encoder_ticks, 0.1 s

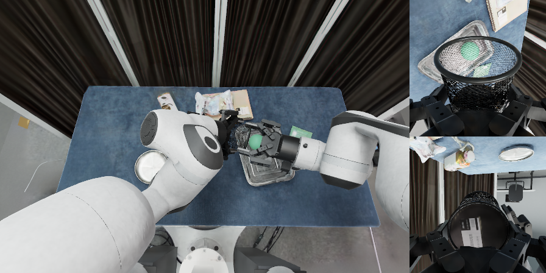R joints -22 2 9 -151 91 100 -18, 445 -115 227, 32 94 -15, -95 32 0, 79. L joints -5 -3 -32 -140 -82 159 -76, 450 -94 224, 27 -63 -73, 85 -20 48, 85. Camera 187 -10 854, 38 2 -92, 2 -100 -2
1799,2073,2146,328,3081,3186,1844,79,1991,2018,1689,452,1117,3852,1180,85

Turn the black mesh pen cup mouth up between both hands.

1799,2073,2146,328,3081,3185,1844,39,1990,2023,1689,454,1097,3854,1209,85
